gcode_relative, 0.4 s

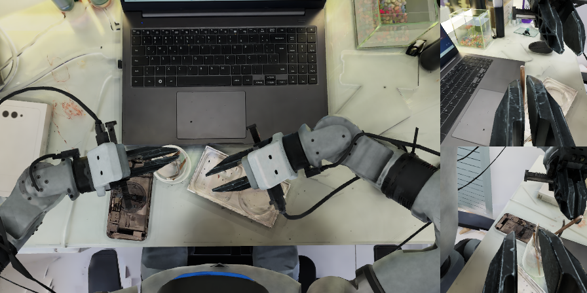R 175 4 184, -32 89 -31, 93 36 9, 17. L 212 68 173, 24 -95 -18, -97 -25 1, 3. Camera 161 6 862, 9 -1 -100, 0 -100 1

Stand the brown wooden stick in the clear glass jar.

T1 G91 G1 X0.0 Y0.0 Z0.0 A0.0 B0.0 C0.0 S17.7
T2 G91 G1 X-0.7 Y2.3 Z-15.7 A0.0 B0.0 C0.0 S0.0
